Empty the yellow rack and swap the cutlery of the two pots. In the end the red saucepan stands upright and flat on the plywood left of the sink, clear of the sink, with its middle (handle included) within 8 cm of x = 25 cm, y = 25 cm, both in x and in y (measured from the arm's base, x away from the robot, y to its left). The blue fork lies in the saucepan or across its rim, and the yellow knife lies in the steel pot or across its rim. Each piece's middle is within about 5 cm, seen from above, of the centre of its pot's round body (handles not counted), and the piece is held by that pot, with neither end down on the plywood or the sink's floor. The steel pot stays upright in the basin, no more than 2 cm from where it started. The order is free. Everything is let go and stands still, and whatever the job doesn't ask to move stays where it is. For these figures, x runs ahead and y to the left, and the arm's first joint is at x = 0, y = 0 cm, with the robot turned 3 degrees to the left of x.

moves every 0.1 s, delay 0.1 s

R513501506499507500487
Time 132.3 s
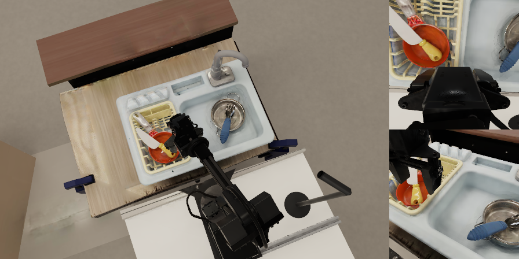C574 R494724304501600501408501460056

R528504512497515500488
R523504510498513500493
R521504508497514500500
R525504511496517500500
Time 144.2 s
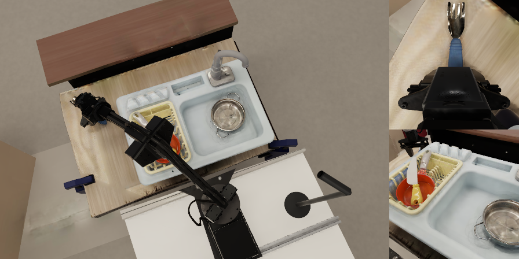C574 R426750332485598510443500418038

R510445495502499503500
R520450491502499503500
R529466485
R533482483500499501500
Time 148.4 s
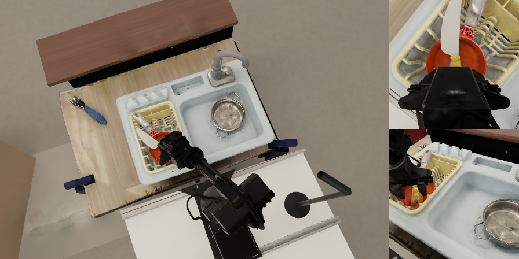C574 R482739303476596515450501414038

R498507500
R497507500
R497508500
R498506500
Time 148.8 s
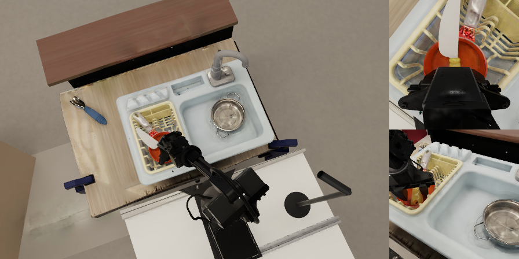C574 R481742304476596515449501414038

R499502499
hold
hold
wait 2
R499500500500500501461
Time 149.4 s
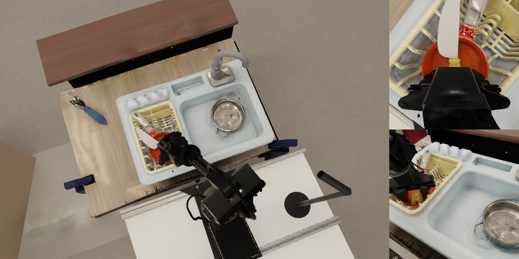C574 R481743304476596515449501414038

R499500500500500501461
R500500500500500500474
R500500500500500500474
R500500500500500500474
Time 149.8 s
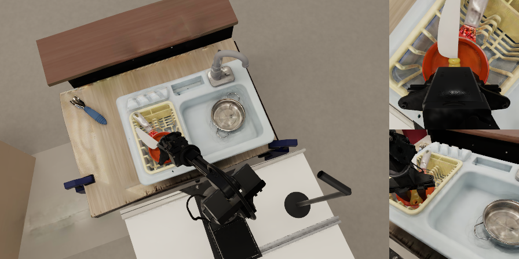C574 R481743304476596515449500414026

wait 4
R498483501
R496467503
R503454509501497500490
R513451514501495500490
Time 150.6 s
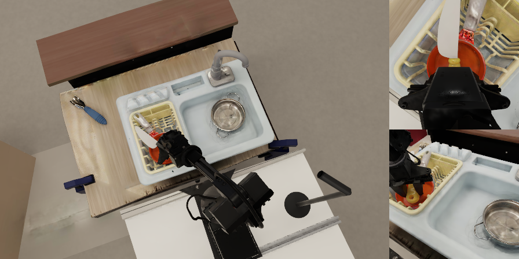C574 R481734303477597511451498413026

R524468519501496500490
R531486522502497500490
R534495520500498499490
R521496513
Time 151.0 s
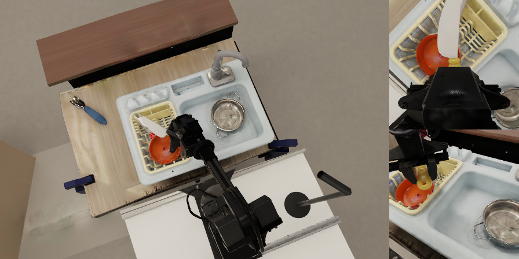C574 R492726311477597512460502409026

R521497514499499500490
R527500515498495499490
R534500519498497499490
R522499513
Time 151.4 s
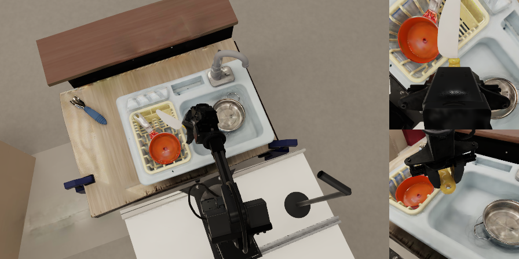C574 R500725316478597510465502406026

R522499513499499500490
R527499515499495499490
R534500519498496499490
R523499512
